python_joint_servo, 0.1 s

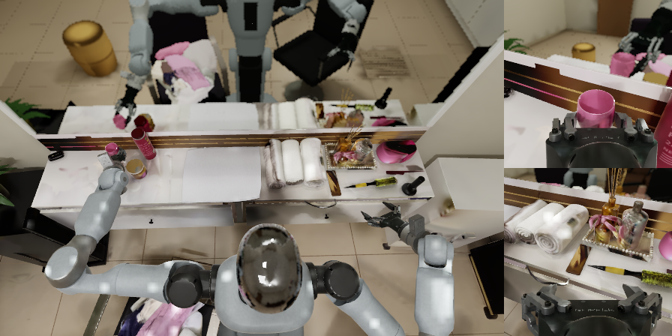R joints -144 47 111 121 54 -32 -48, 299 -468 141, 75 29 -60, 36 -93 0, 102. L joints 126 2 -74 -88 -105 13 -27, 613 656 114, 79 37 -50, 42 -91 0, 58. Camera -102 38 1234, 48 -2 -88, -3 -100 0
right.servo_j([-2.505, 0.828, 1.939, 2.113, 0.939, -0.556, -0.841])
right.gripper.move(0.102)
left.servo_j([2.201, 0.040, -1.292, -1.536, -1.838, 0.233, -0.474])
left.gripper.move(0.058)

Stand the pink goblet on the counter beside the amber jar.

left.servo_j([2.207, 0.039, -1.288, -1.534, -1.836, 0.223, -0.469])
left.gripper.move(0.098)
